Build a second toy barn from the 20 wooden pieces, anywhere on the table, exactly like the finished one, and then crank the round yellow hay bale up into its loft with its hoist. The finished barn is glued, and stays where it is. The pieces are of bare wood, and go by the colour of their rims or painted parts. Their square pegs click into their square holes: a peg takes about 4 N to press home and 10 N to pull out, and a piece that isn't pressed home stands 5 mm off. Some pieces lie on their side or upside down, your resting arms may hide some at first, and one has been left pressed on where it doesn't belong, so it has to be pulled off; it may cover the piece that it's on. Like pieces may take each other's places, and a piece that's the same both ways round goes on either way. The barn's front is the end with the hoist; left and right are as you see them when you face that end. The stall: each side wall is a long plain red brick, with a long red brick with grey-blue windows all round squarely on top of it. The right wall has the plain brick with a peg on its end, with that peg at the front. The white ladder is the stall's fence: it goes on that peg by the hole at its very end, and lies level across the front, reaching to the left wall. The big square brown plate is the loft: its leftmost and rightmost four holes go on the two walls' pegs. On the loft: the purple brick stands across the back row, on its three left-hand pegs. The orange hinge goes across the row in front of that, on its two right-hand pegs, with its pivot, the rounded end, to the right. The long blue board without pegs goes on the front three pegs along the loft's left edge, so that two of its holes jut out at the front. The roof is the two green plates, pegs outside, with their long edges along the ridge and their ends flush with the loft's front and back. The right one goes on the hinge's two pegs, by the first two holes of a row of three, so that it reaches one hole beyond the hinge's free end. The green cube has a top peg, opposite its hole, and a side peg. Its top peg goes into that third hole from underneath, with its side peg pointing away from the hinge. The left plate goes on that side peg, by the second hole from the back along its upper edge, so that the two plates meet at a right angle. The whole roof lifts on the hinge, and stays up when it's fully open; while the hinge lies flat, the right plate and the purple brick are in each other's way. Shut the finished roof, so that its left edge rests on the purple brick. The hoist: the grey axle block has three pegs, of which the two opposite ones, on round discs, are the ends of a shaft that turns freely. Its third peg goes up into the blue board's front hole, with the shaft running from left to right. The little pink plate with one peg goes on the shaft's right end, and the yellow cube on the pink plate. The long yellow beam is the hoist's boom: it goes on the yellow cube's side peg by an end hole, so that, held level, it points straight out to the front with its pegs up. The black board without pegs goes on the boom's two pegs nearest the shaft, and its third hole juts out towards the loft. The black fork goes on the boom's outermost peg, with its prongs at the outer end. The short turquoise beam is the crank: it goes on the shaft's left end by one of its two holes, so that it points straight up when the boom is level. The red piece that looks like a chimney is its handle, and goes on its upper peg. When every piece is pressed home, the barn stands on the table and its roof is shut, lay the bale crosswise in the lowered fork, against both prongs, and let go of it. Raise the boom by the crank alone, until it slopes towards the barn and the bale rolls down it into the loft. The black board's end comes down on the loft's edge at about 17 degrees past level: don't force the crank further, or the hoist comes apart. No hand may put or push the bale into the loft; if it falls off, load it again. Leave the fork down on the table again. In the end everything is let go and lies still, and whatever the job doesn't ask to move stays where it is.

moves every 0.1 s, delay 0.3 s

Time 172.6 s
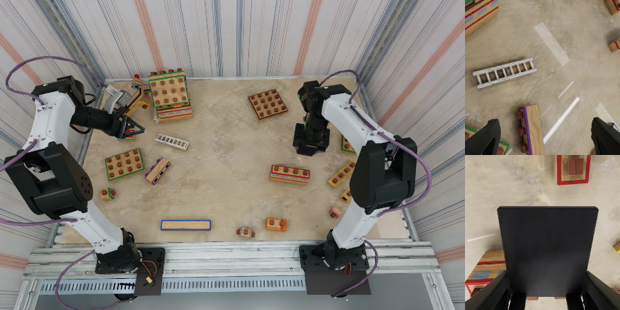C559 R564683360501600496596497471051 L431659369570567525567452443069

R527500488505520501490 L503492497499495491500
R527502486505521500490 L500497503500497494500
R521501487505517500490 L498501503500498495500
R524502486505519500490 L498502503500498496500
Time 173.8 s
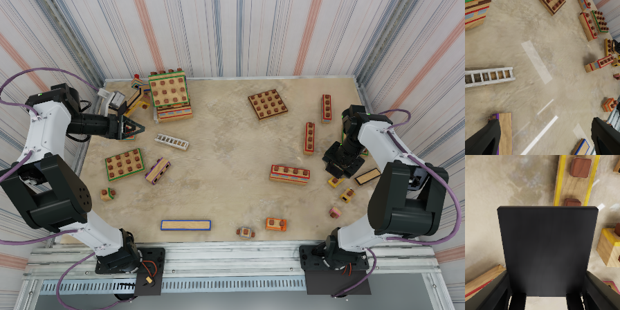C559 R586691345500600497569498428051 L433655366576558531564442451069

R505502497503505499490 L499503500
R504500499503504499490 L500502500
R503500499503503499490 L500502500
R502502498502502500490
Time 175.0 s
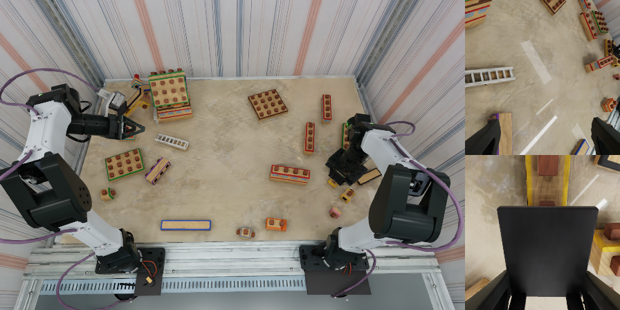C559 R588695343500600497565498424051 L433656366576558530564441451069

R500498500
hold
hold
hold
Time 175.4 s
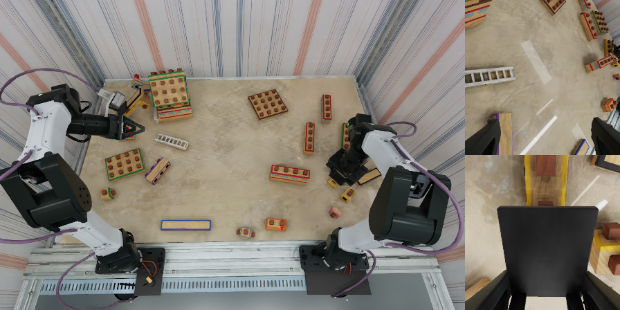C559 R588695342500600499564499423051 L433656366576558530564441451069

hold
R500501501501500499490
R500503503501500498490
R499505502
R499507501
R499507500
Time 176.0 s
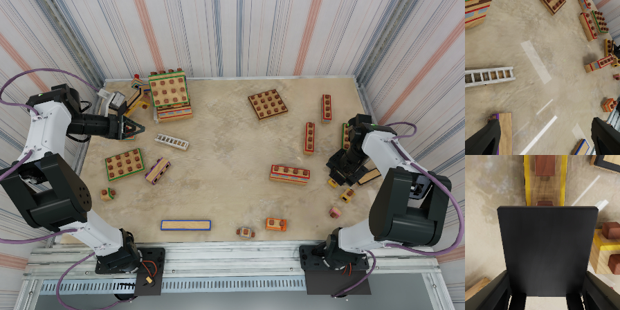C559 R588695342500600499563499423051 L433656366576558530564441451069

R500504500
R500502502
hold
hold
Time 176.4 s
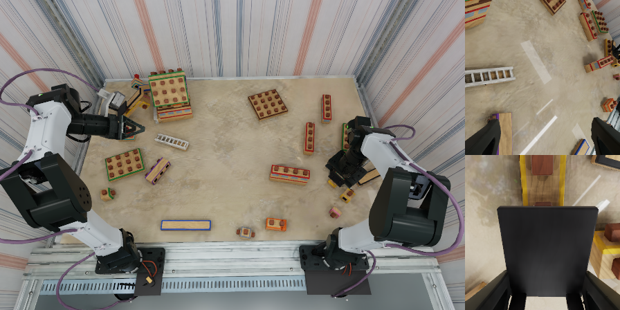C559 R588697342500600500563500422051 L433656366576558530564441451069

hold
hold
hold
R500502499499499499490
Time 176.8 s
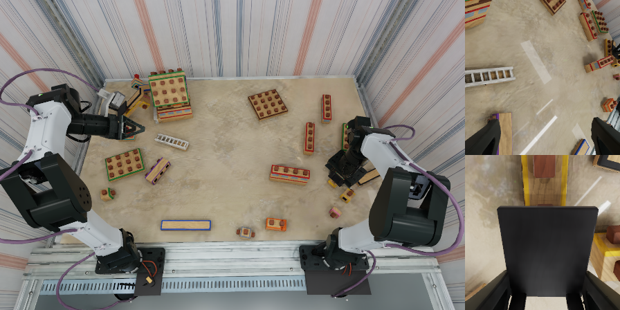C559 R588697342500600500563500422051 L433656366576558530564441451069

R501504499498498499490
R501503499
R501503499
R501503499
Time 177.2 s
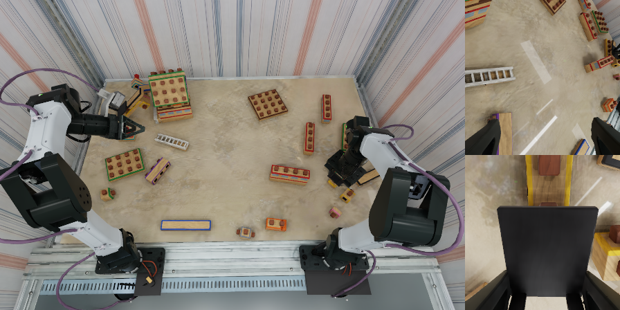C559 R587697343500600500564500423051 L433656366576558530564441451069

R501503499
R502503499
R501503499
R501503500
R500502500
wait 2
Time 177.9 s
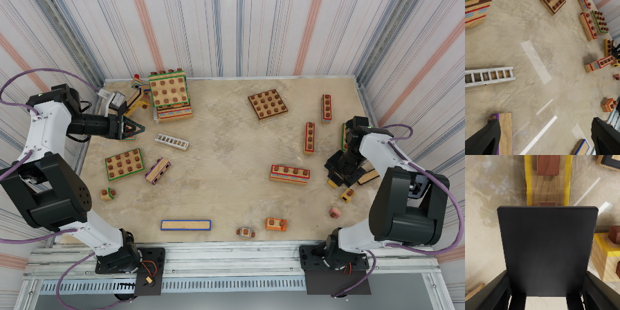C559 R588697342501600499564499423051 L433656366576558530564441451069

hold
R501501501
R501503500501501500490
R501503500
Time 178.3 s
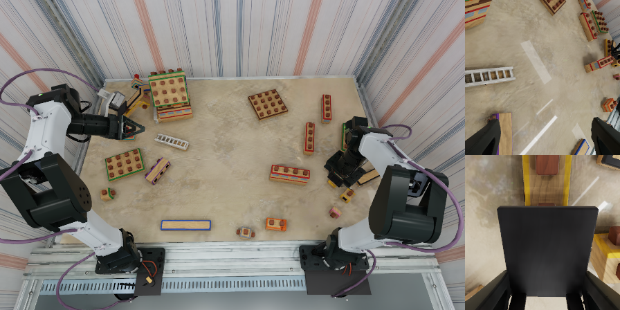C559 R588698342501600499564498423051 L433656366576558530564441451069

R501503500
R501502499
R501502499
R501502499
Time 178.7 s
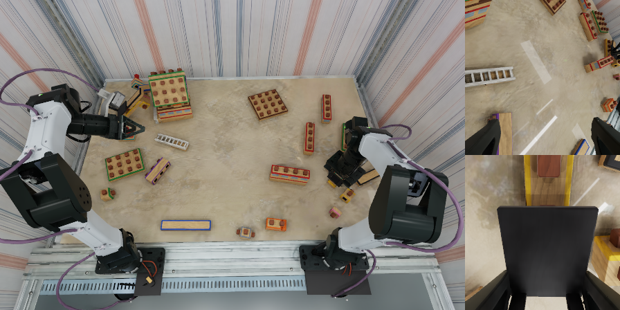C559 R588698343501600499564499424051 L433656366576558530564441451069

R501502499
R501502499
R500501499
hold
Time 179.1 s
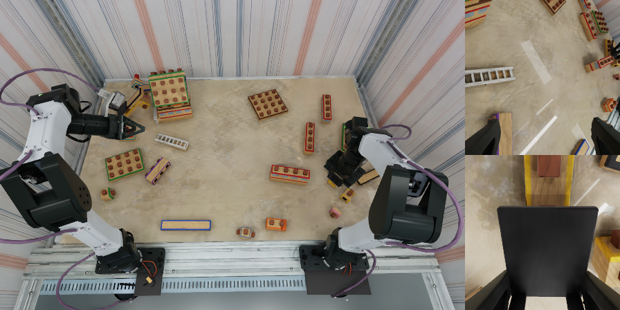C559 R588698343501600500564499424051 L433656366576558530564441451069

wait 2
R499505496498500501490
R498510492496499501490
R497516487493499502490
R495521482491500503490
R495518485490500502490
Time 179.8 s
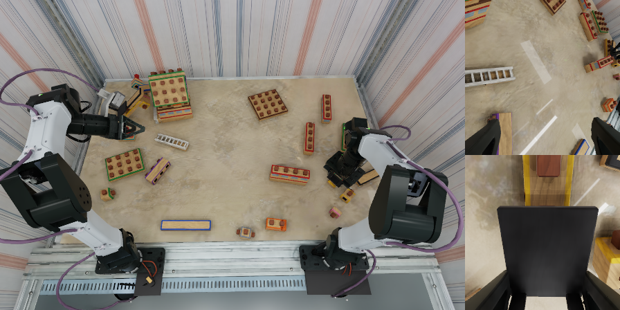C559 R588699342501600499564499424051 L433656366576558530564441451069

R495516487489500502490
R497516486490500504490
R498514485491500505490
R497514483494500505490
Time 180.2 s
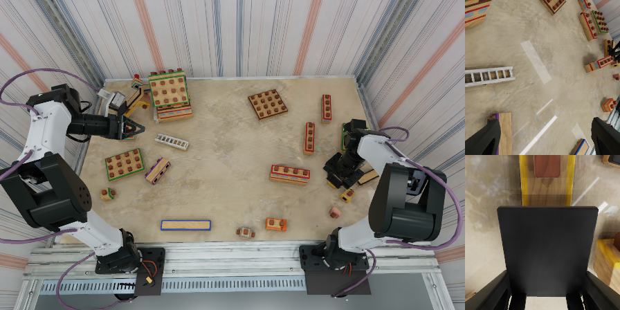C559 R588701342501600498564498424051 L433656366576558530564441451069

R496516480495500505490
R495517479494500502490
R494516481495499499490
R494516483492500498490
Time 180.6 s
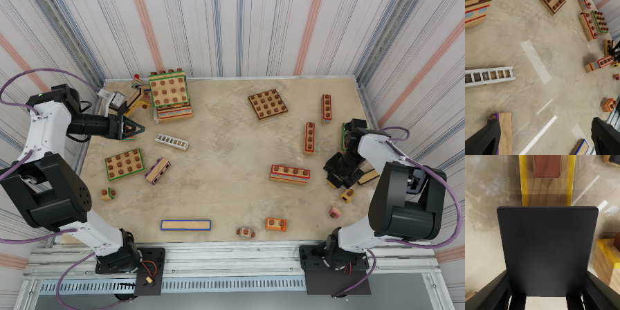C559 R588701342500600498564499424051 L433656366576558530564441451069

R495515486489500498490
R499507496494500499490
R502499504500501501490
R502499503
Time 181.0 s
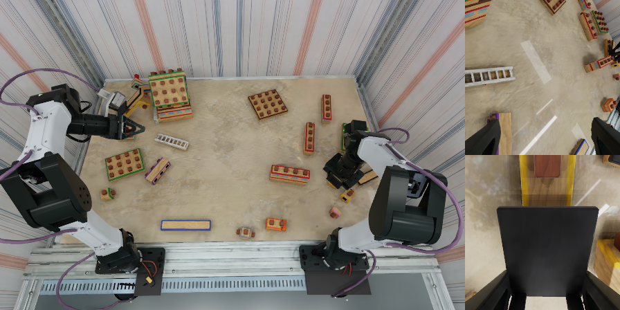C559 R588701342502600500565499424051 L433656366576558530564441451069

R501500503
R501500503
R501500503
R501500503
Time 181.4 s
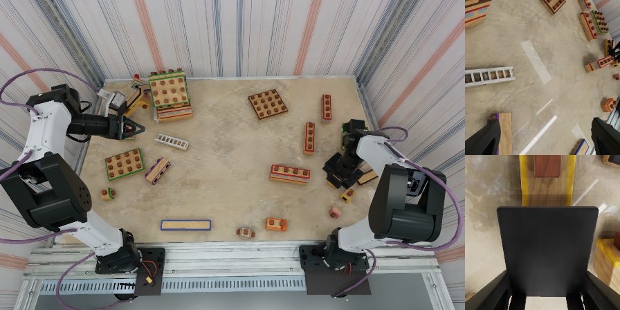C559 R588701342502600499565498424051 L433656366576558530564441451069

R501500503
R501500503
R501500503
R500500501500500501490
R500500500500500500490
R500500500500500500514
R500500500500500500513
R500500500500500500512
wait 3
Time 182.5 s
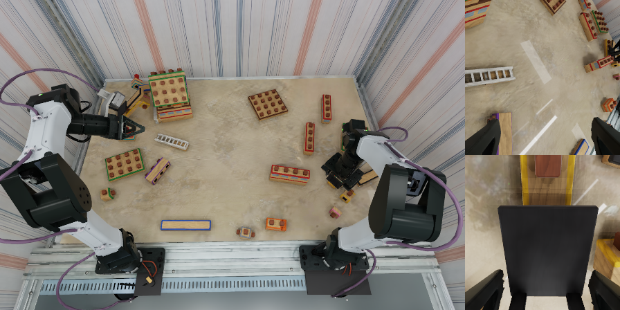C559 R588701342502600499565498424063 L433656366576558530564441451069

R499493497498500500500 L501505501501504504490
R498485495497501500500 L503510502502507507490
R497478492496501501500 L504513504504510510494
R497471490496502501500 L505513505506512512500
R497462502498508500500 L505512507508514514500
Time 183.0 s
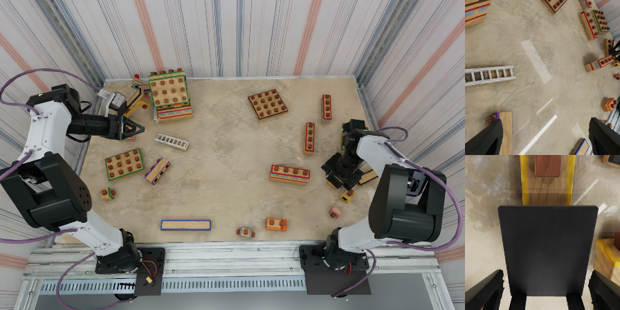C559 R588700342502600499565497424063 L433657366575559529565441452060

R496456512499513500500 L505511510509515515500
R495456517501515500500 L504510511509515514500
R494470516499516501500 L503509510509514512500
R492484511496516502500 L502508510509513511500
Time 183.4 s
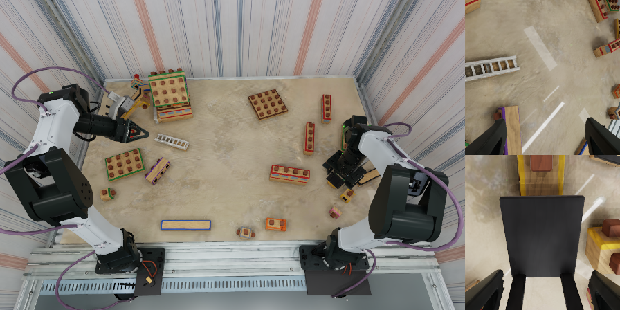C559 R588693344502600498561497421063 L435663366572567521565448444060

R492490514495517502500 L502507509509512511500
R492488518497517502500 L503506510509512511500
R490487527499520501500 L505509512510515513500
R488487532499524502500 L506512515511518514500
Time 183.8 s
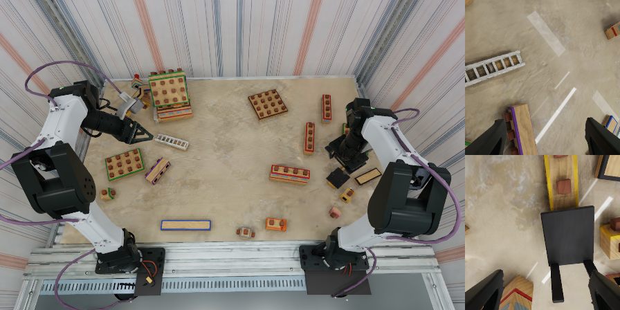C559 R587687351502600499550498413063 L437667367567573514562455436060

R488489524498520502500 L504509515510515512500
R487491524497522502500 L503510516510517513500
R485492525497524502500 L503511517511518514500
R487493520497519502500 L503508515511515511500
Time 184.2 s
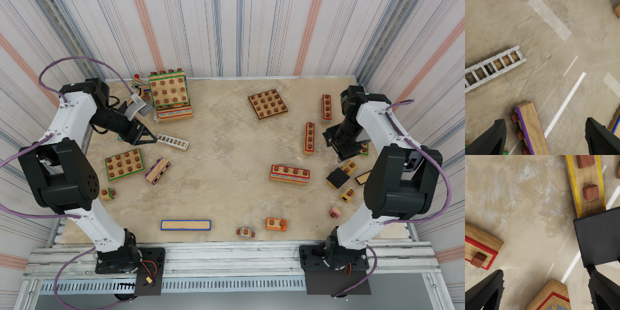C559 R585684363502600501534500406063 L440671367561579507556463426060

R485496521497521503500 L505510513510517512500
R484497522496524503500 L504511515511519513500
R485496518497520503500 L502509516510515511500
R481499520496521503500 L505510517510517511500
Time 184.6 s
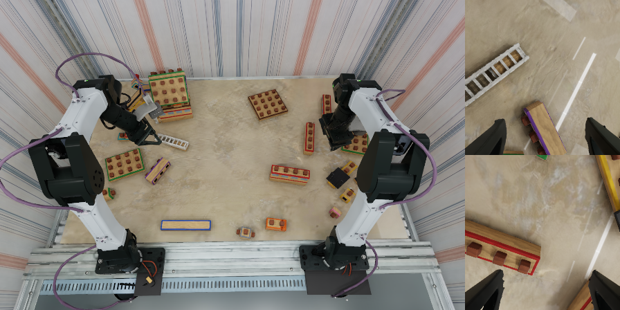C559 R582684372502600501516501401063 L441674369554584502549471418060

R479501520496523503500 L504510518511519512500
R478501526497520503500 L506512520512522514500
R478504521497516503500 L509514519512524515500
R485502508496511503500 L508514519512524515500
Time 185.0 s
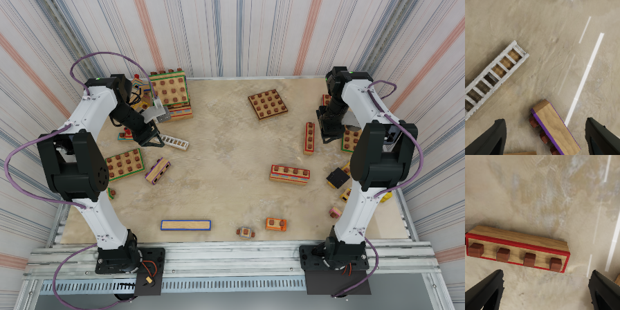C559 R579685381502600502499502400063 L443678370546589498540477411060

R490498499496508503500 L507513521512524515500
R493496493496505503500 L506512522512524515500
R494496493496503503500 L507512522511525515500
R494496493496502503500 L508512521511525515500
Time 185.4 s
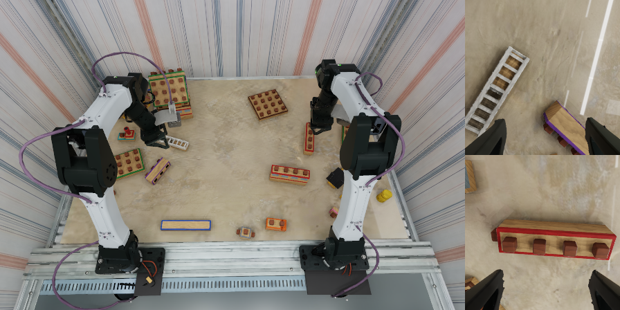C559 R575687390501600503486503401063 L446683372534594494522486403060

R494496493496502503500 L508512521510525515500
R494497494496501502500 L508511520510524515500
R495500495497501502500 L507509521510522514500
R497501496 L505506519509519511500
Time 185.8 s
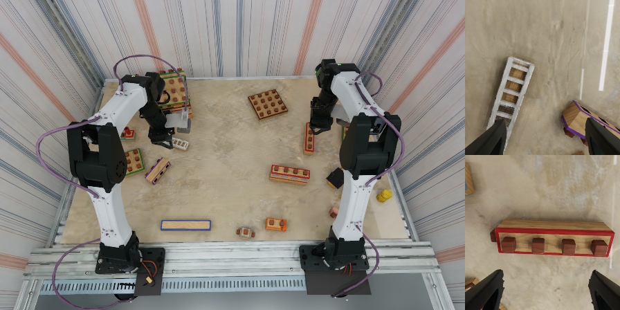C559 R574686389500600502483502401063 L450689375518598492498492400060

R498501497 L505503518508515508500
L505502517507512507500
L506502516507511506500
L508502514506511505500
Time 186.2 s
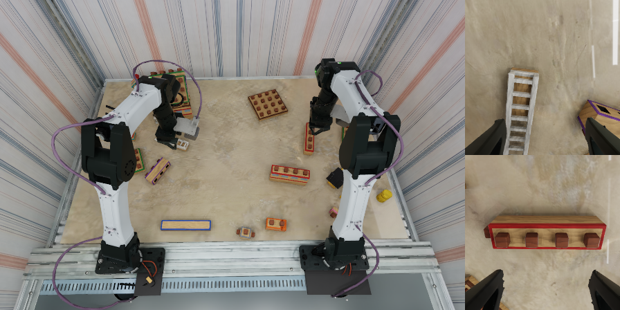C559 R573685388499600500482499402063 L453692377507600493480495402060

L509503513506510505500
L507501514506508504500
L504500513506506503500
L502499514505505502500
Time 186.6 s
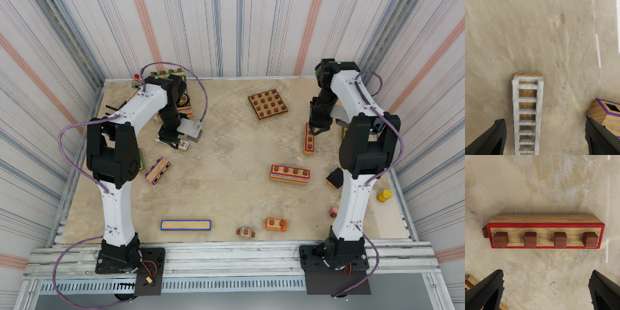C559 R573685388499600499482499402063 L454693377502600494474495404060

L501498513505504501500
L502498513505504501500
L501498511505503501500
L502499510504503501500
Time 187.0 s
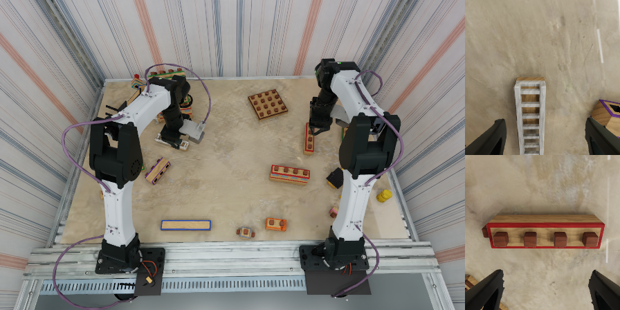C559 R573685388499600499482499402063 L455693378500600495470495405060

L502500507503502500500
L502500504
L501500502
hold
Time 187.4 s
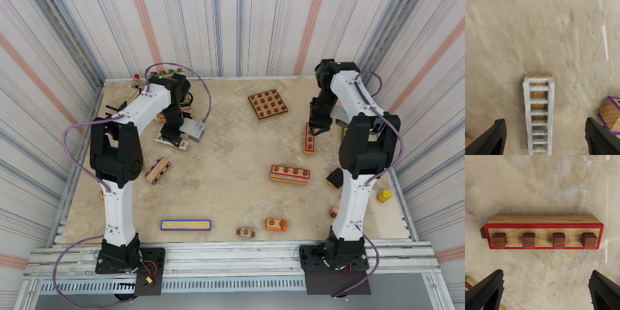C559 R573686388499600499482499402063 L455693380500600498468498405060

hold
hold
hold
hold
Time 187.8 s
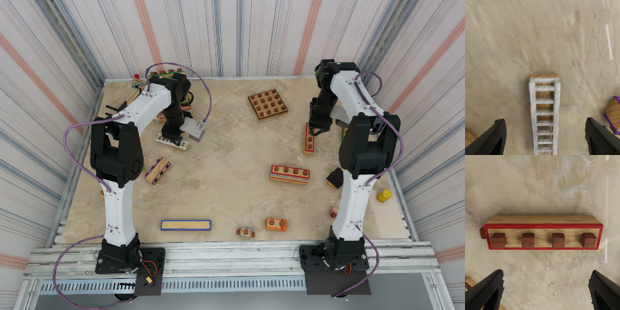C559 R573686388499600499482499402063 L455693381500600499467499405060

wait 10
R501507504502500499500 L500507502501500500500
R501514507 L500514505
R501519506503499499500 L500521504
R501520507503499499500 L498527501
R502515506 L497523497
R502511507 L497520496
R502511506 L498517497
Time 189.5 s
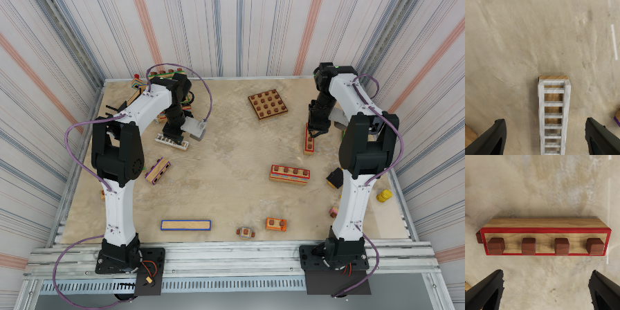C559 R573691388499600499482499402063 L456696383501600501467501405060

R502513502 L498518496
R502509502 L498515496
R502508503500500499500 L497515495
R502508503 L497515495
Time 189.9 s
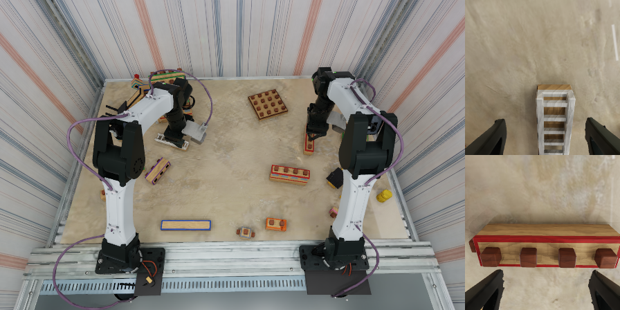C559 R573695388499600500482500402063 L456700383501600501467501405060

R502508502 L497514494
R502511500 L497515493
R502513498498500499500 L497515492497500501500
R502512498 L496514492497500501500
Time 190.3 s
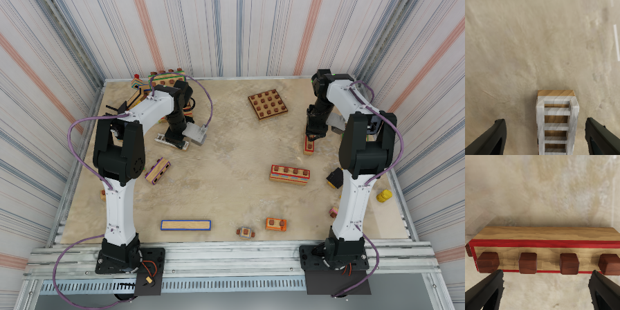C559 R573696389499600501482501402063 L456703383501600502467502405060

R502509500 L497511494
R502507501 L497509494
R502507500 L497508493
R502507500 L497507493
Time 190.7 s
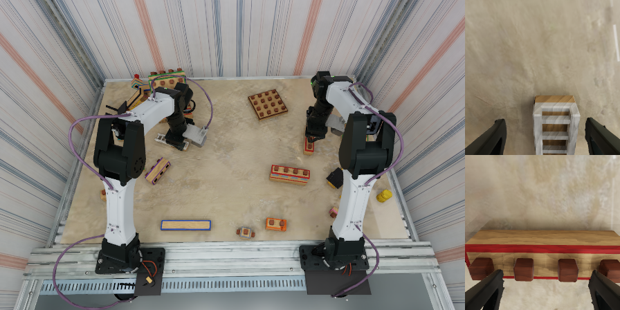C559 R573697388499600501482501402063 L456704383501600501467501405060

R502507500 L497508493
R502507500 L497506494
R502506500 L499503497
R502503500
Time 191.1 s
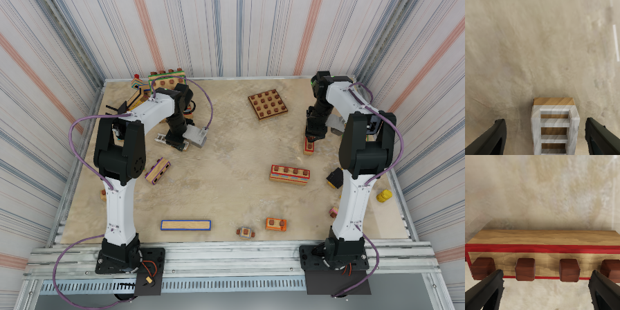C559 R573698388499600501482501402063 L456706382500600500467500405060

hold
R502499500
hold
hold
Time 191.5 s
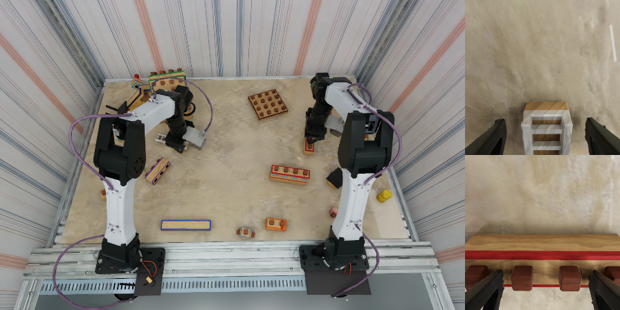C559 R573699388499600499482499402063 L455706381500600499467499405060

R501499500500499499460 L499500500500500500460
R501499500500499499460 L499500500500500500460
R500499500500500500460 L500500500500500500460
R500499500500500500460 L500500500500500500470
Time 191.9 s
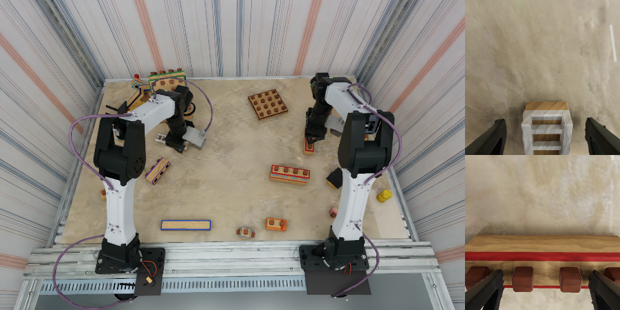C559 R573699388499600499482499402045 L455706381500600499467499405041

R500499500500500500460 L500500500500500500470
L500500500500500500470
hold
hold
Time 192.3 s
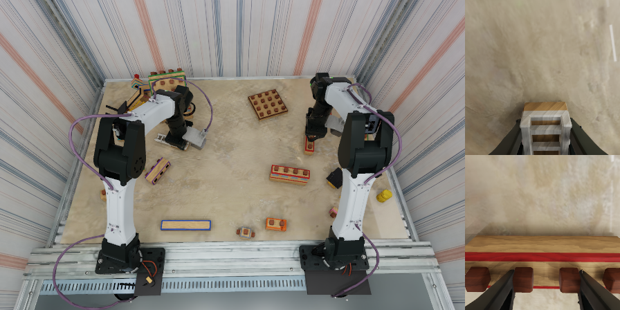C559 R574699388500600499482499402045 L455706381500600499467499405031

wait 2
R496488498499496501490 L502488499501500502490
R493477496498492503490 L504475499503501503490
R489477496499488504490 L509472498506503504490
R485481495499486505490 L516469496509504504490
R481488492499485506490 L521466496512505504490
R479488493499484507490 L522464496515505504490
R476486494500481508490 L526462495519506503490
